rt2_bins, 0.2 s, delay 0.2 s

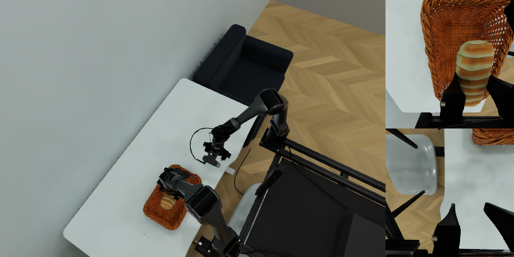R 215 -53 140, -2 -2 -100, 100 3 -2, 64. L 308 222 131, -1 0 -100, -100 0 1, 55. Camera 70 439 1280, 25 -43 -86, -86 -50 0

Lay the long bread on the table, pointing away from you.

0 126 151 127 132 123 128 92 127 150 128 129 128 154 119
